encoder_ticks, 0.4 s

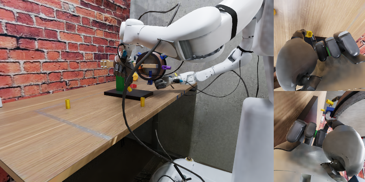R joints -66 -41 -29 -96 35 16 10, 459 -46 99, -1 100 -4, -88 1 47, 0, tips -54 -159 221, -55 -164 221, -30 -140 134, -6 -137 139, 10 -146 127. L joints 44 45 16 -111 48 -24 -49, 495 174 96, -6 17 -98, 91 -39 -13, 15, tips -55 158 215, -56 184 217, -28 153 120, -7 157 116, 12 161 110. Camera 28 820 242, 52 -83 -22, -85 -53 0
1301,1586,1720,950,2444,2236,2165,0,-54,-159,221,-55,-164,221,-30,-140,134,-6,-137,139,10,-146,127,2549,2556,2232,789,2593,1773,1486,15,-55,158,215,-56,184,217,-28,153,120,-7,157,116,12,161,110

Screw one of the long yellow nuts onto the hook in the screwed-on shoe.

1301,1586,1720,950,2444,2236,2165,0,-54,-159,221,-55,-164,221,-30,-140,134,-6,-137,139,10,-146,127,2536,2509,2214,846,2484,1859,1401,0,-56,158,215,-56,184,217,-28,153,120,-7,157,116,12,161,110
